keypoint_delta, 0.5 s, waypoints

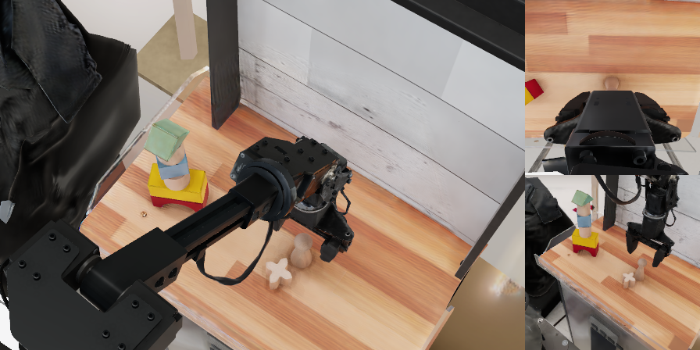R 44 788 306, 1 100 -1, 83 -1 -55, 55. Camera 869, 0 90 43, 100 0 0

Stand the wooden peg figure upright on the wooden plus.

R499510502495499503501501497
